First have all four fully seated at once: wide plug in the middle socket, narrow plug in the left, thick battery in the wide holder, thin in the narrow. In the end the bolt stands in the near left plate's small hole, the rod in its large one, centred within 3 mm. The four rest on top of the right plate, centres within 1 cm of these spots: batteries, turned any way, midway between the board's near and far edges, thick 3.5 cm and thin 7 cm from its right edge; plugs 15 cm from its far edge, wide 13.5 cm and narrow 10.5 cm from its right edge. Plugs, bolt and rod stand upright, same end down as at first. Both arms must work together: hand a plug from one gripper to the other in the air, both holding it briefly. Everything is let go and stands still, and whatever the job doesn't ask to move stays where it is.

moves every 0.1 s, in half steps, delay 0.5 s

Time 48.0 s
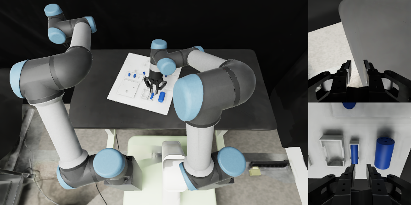C563 R495742389491595472596500471020 L371729456500600500595500470021

hold
hold
hold
R500504500
R500512500
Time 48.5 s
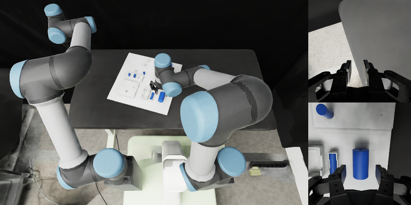C563 R504744388499600499596500472048 L371729456500600500595500470021

R500528500
R500540500
R500538498
R500528498
R500514498
R500508498
hold
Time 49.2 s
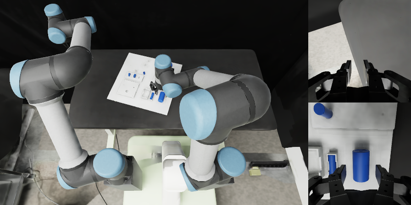C563 R504748388499600500596501472048 L371729456500600500595500470021

hold
hold
hold
hold
R500498500500498500460
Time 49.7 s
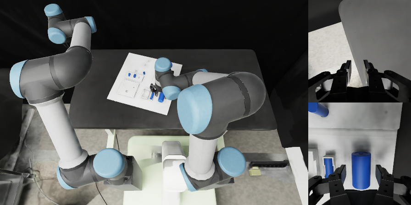C563 R504751388499600500596500472048 L371729456500600500595500470021

R500498500500498500460
R500496500500500500460
R500496500502500500468
R500486500502500500470
R500476502502500500470
R480456507500500500470
R463442514
R417452526500502500490
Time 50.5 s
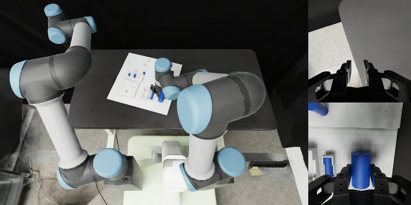C563 R504751388499600499596500472030 L371729456500600500595500470021

R388470536500504500490
R386496536500506500490
R409510529
R453516514
R478514507
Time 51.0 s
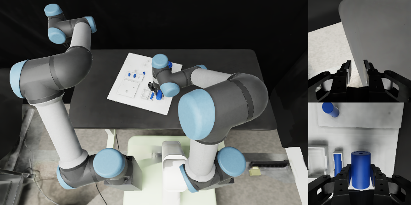C563 R500744389500600499596500472030 L371729456500600500595500470021

R498506502
hold
hold
hold
R498502502
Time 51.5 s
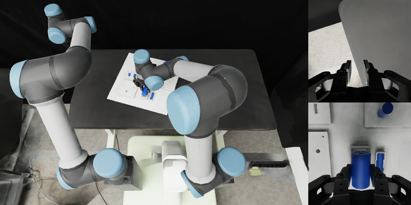C563 R480745394500600499595500470030 L371729456500600500595500470021

R498506502
R498510502
R500512502
R500514500
R500514500
R500514500
R502514502
